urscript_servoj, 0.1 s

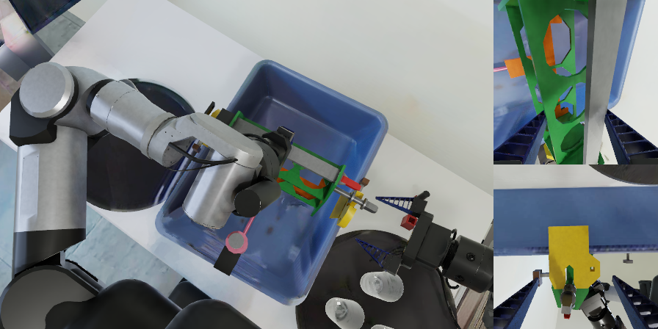R joints -57 -53 44 -47 -144 89 -13, 418 -143 170, -8 93 -37, -100 -8 -1, 101. L joints -91 62 -59 -127 72 89 -92, 404 85 238, 50 -5 -86, 86 8 50, 73. Camera 190 22 935, 23 16 -96, 57 -82 0
servoj([-0.9893, -0.9297, 0.7601, -0.8249, -2.5093, 1.5560, -0.2316]) # right
rq_move(6) # right
servoj([-1.5855, 1.0839, -1.0246, -2.2202, 1.2486, 1.5460, -1.6100]) # left
rq_move(75) # left

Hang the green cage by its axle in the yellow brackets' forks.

rq_move(4) # right
servoj([-1.5729, 1.0815, -1.0356, -2.2315, 1.2319, 1.5392, -1.6161]) # left
rq_move(175) # left
